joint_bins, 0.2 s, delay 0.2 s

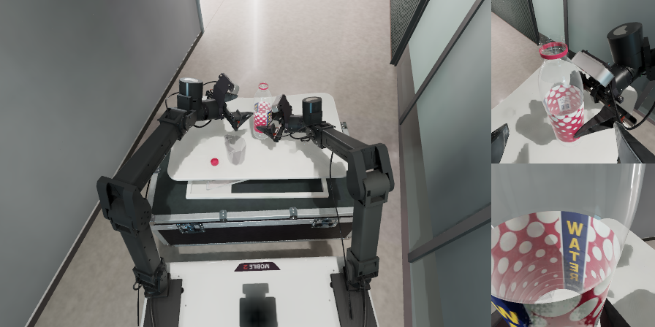R joints 13 117 84 9 -52 -14, 499 -48 174, 36 89 -26, 91 -40 -10, 62. L joints -21 103 99 -21 36 16, 459 24 298, 47 -81 -35, -86 -51 2, 88. Camera -161 13 904, 55 1 -83, -3 -100 -3

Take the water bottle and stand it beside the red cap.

128 127 128 129 127 128 161 128 128 128 128 128 128 255
